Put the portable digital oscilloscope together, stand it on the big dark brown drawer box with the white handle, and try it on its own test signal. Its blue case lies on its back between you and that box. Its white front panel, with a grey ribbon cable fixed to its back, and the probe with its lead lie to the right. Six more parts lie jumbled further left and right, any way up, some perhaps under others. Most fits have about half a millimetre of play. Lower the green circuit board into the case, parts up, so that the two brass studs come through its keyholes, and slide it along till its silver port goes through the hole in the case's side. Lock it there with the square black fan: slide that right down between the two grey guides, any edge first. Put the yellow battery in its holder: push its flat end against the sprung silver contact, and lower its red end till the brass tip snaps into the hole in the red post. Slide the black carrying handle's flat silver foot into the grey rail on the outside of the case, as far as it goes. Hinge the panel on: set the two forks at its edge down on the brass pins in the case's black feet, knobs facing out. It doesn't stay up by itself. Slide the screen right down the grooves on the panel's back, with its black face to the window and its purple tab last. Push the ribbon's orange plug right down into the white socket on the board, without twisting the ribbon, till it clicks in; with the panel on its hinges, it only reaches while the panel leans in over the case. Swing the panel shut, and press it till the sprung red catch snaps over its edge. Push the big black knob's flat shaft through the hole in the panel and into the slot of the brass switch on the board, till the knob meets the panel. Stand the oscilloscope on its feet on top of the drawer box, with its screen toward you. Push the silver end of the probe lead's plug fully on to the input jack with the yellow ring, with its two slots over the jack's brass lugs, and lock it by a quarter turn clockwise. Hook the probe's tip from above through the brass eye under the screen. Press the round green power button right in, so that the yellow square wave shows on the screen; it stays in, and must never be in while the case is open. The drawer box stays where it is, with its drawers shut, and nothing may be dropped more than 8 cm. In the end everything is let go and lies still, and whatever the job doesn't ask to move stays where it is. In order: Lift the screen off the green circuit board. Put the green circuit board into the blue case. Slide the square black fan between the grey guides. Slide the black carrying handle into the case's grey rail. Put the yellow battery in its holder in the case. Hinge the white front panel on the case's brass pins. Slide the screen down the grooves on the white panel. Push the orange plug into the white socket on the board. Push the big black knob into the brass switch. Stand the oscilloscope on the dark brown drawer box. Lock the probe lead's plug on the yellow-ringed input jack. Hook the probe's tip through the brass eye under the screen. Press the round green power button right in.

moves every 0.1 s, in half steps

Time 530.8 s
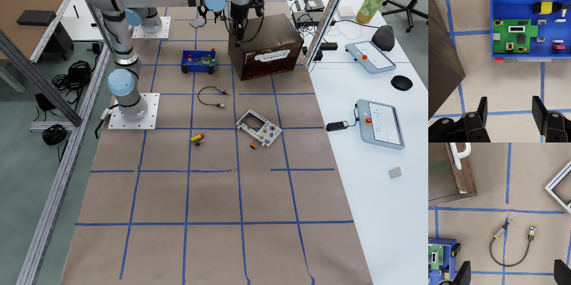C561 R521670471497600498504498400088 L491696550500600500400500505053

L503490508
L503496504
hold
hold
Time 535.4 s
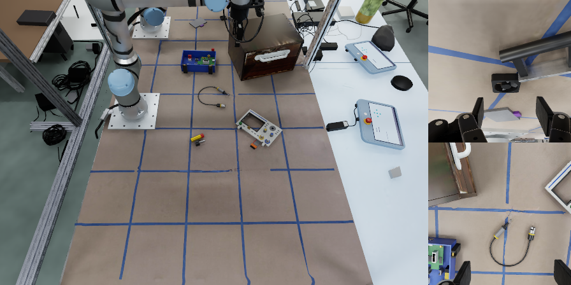C561 R521670471497600498504498400088 L523741654436574479531500405061

L482522499504496487500
L482524499504496489500
L482524499502496489500
L486518498503498491500
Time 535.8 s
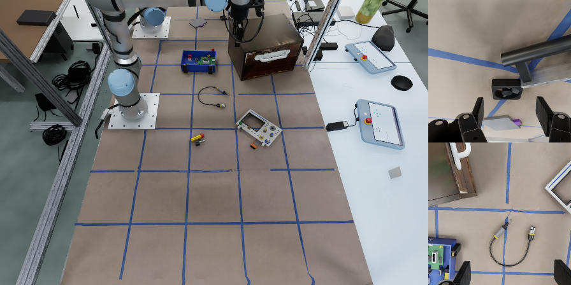C561 R521670471497600498504498400088 L521744654440577480532500405061

L486516498501498494500
L486516498
L488514498
L488514498
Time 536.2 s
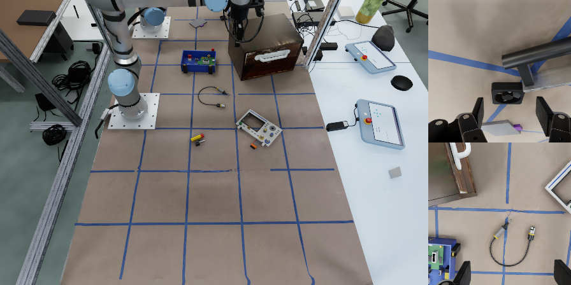C561 R521670471497600498504498400088 L519746653441578480532500405061

L488512498
L490512500
L490510500
L492510499
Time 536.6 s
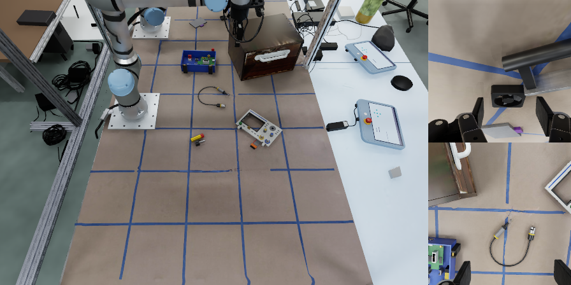C561 R521670471497600498504498400088 L518748653441579480532500405061

L492508499
L492508499
L492506499
L494504501
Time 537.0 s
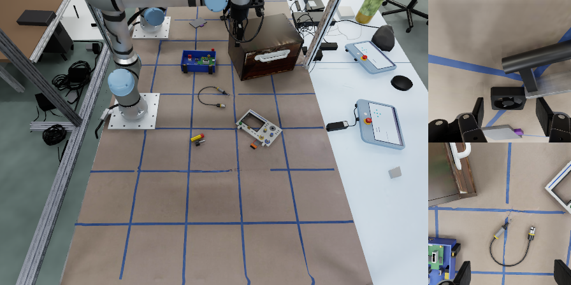C561 R521670471497600498504498400088 L517749652441579480532500405061

L494504501
L494504501
L494504501
L494504501
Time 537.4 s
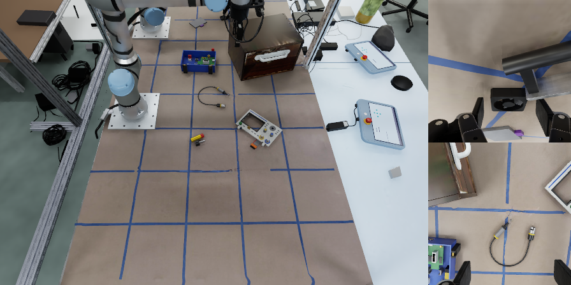C561 R521670471497600498504498400088 L517749652442579480532500405061

L494504501
L494504501
L494504501
L494504501
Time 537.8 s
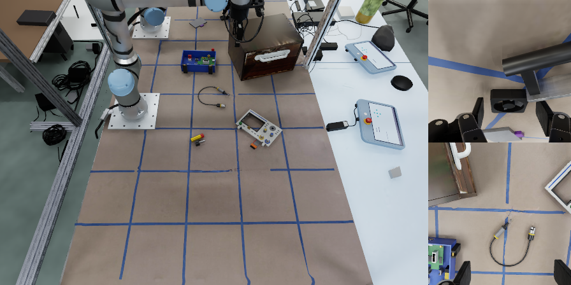C561 R521670471497600498504498400088 L516750652442579480532500405061

L494504501
L496504501
hold
hold
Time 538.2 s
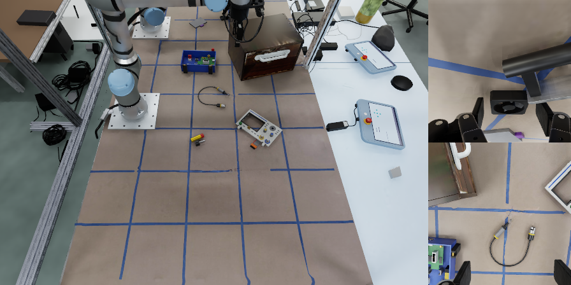C561 R521670471497600498504498400088 L516751652442579480532500405061

hold
hold
L498498502500500500460
L498498502500500500460
L500498500500500500460
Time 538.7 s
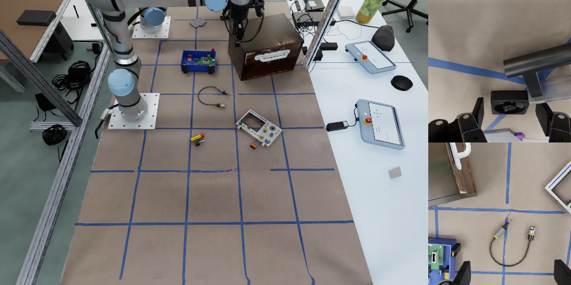C561 R521670471497600498504498400088 L516751652442579480532500405053

hold
L500490500500500500460
L500482500500500500460
L500462500500500500460
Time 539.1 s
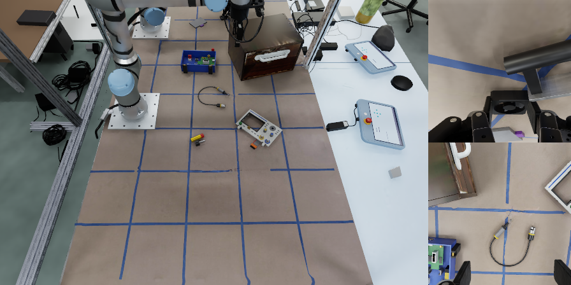C561 R521670471497600498504498400088 L515750652442579480532500405042

L500444500500500500460
L502450500504494501490
L502462500511488502490
L502476500511488502490
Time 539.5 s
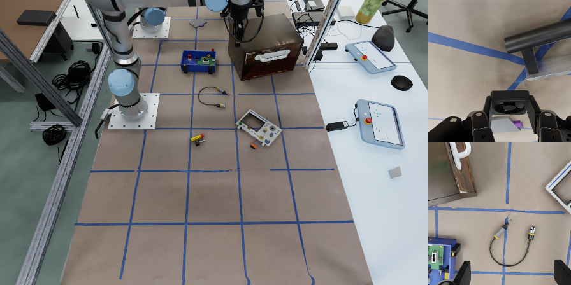C561 R521670471497600498504498400088 L515744652442579480534501406042

L502488500509490503490
L502494500504494501490
L502496500
hold
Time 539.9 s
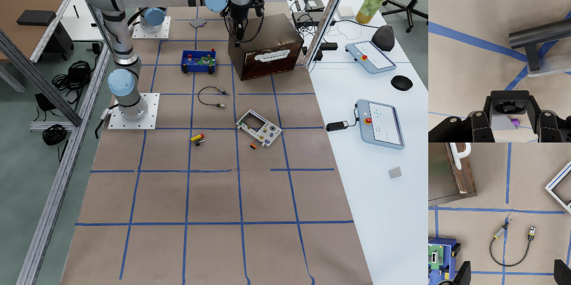C561 R521670471497600498504498400088 L515743652441579480537504407042

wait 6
L504498497502502498490
L514488488505504491490
L530470471511510478490
L547448450517516465490
